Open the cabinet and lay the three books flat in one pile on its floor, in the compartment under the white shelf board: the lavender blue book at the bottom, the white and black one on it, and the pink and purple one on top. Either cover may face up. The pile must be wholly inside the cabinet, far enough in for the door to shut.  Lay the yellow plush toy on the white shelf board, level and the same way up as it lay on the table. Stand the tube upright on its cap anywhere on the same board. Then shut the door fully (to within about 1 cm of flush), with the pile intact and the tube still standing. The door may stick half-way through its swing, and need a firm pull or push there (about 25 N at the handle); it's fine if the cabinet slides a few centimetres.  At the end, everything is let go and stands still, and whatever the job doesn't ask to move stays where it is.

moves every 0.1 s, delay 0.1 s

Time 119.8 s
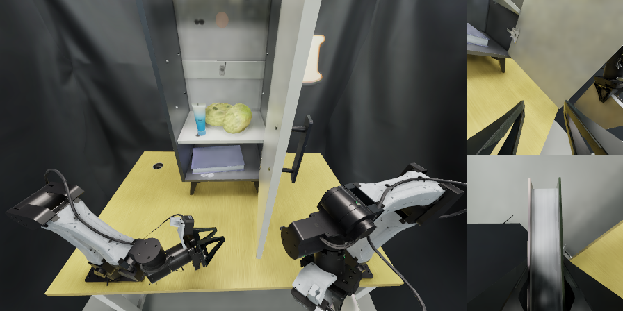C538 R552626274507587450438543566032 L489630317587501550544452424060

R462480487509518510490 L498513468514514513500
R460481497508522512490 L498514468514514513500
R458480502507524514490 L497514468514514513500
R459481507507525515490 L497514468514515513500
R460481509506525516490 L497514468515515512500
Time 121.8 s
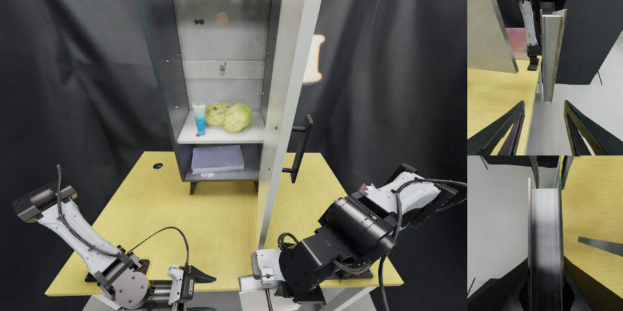C538 R523621284460591497491499600032 L488639283597522506506502400060

R485484497499503511490 L505495496
R485484497499503511490 L505495496
R486485497498503510490 L505495496
R488486498498502509490 L505494496
R492488499498501507490 L504495497
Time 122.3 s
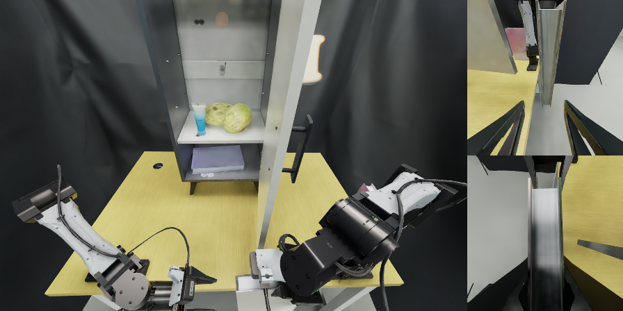C538 R521620283455589499493498600032 L488639283597522506506502400060

R496490499499500505490 L502497498
R499492499499500503490
R500493500
R501494500
R501496501
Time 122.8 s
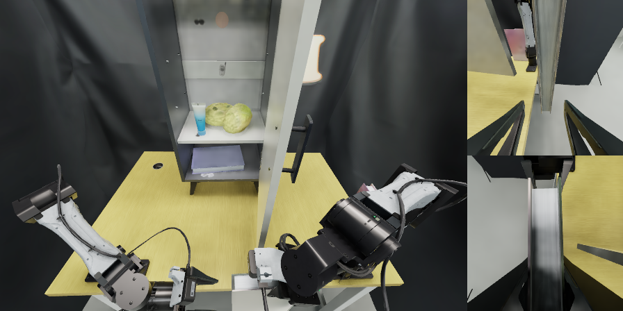C538 R519619283452587499494498600032 L489638282597522506505502400060

R502498501
hold
hold
hold
hold
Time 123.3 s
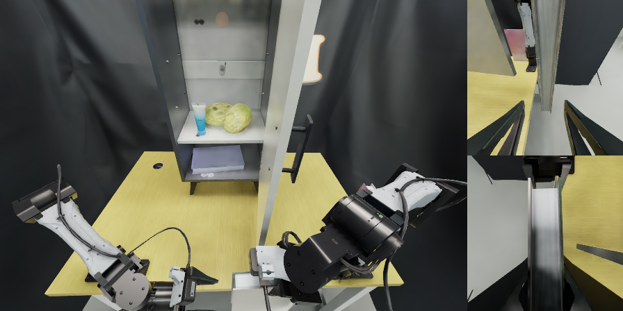C538 R520617283450587498494499600032 L489638282597522506505502400060

hold
L500499500501501501500
L500499499
L505495496500502500500
L510490494499503499500
L520491495499503499500
L525497498
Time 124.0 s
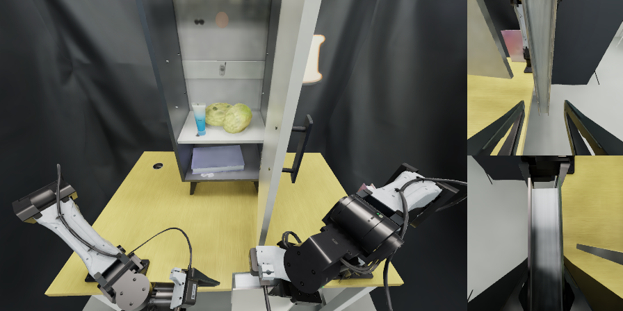C538 R520617283450587498494499600032 L492635279598521502502501400060

L522502503
L519501504
L516497504499500498500
L517494504499499498500
L515495505
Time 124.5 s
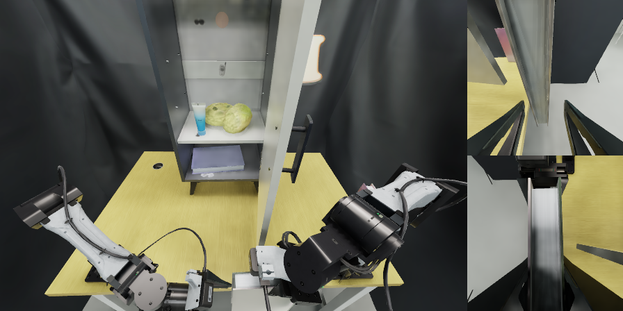C538 R520617283450587498494499600032 L498637280597524502501503400060

L513495505
L509497505499498498500
L509498506499498498500
L510497506499497498500
L511496507499497498500
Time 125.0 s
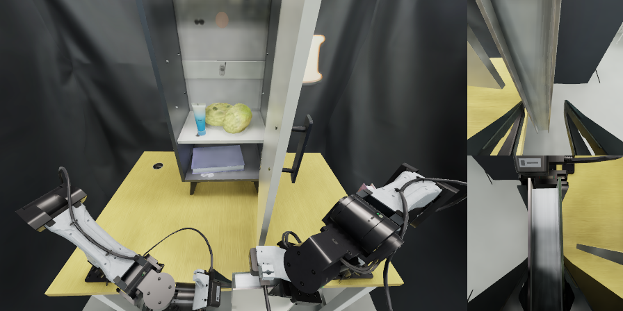C538 R520617283450587498494499600032 L502638280597525502502503400060

L509495507499497498500
L506496506499498498500
L503497506
L503498506
L503498506
L503498506
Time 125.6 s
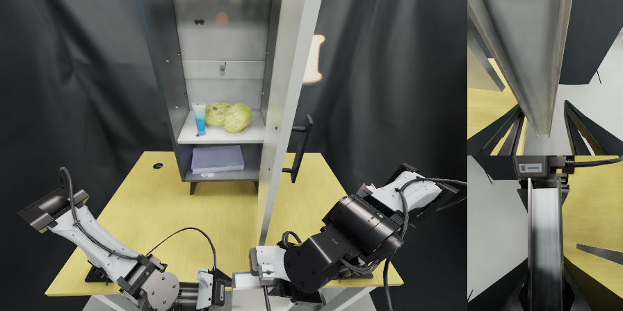C538 R520617283451587498494499600032 L504637281597525503503503400060

L502498504
L501499502
hold
hold
hold
